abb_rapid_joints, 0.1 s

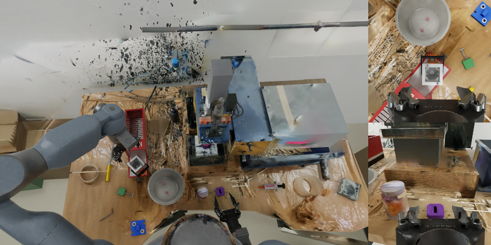R joints -93 31 -20 128 23 14 53, 271 -169 39, 90 14 -42, 16 -99 0, 66. L joints 107 49 -65 -101 -26 -8 63, 437 232 185, -4 -2 -100, -68 73 1, 88. Camera 48 24 1187, 47 -3 -88, -5 -100 1
T_ROB_R: MoveAbsJ [-93.1,31.0,-19.6,127.5,23.3,13.8,53.3], vmax, fine, tool0;
T_ROB_R: g_MoveTo 66.3;
T_ROB_L: MoveAbsJ [107.2,48.6,-64.8,-101.5,-26.1,-8.0,63.3], vmax, fine, tool0;
T_ROB_L: g_MoveTo 87.6;

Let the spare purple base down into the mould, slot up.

T_ROB_R: MoveAbsJ [-92.5,31.6,-19.5,126.6,23.8,13.8,52.6], vmax, fine, tool0;
T_ROB_R: g_MoveTo 64.8;
T_ROB_L: g_MoveTo 87.8;
